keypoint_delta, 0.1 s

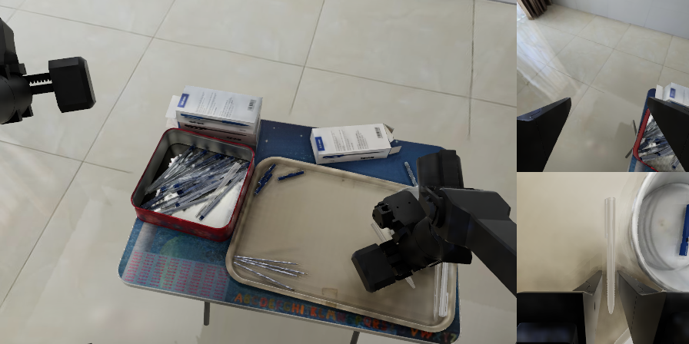R 230 704 281, -6 99 16, 92 0 38, 16. L -307 447 419, -18 66 73, 97 2 22, 86. Camera 719, 0 84 54, 100 0 0

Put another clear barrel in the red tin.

R500501500514500506485500494 L500500500
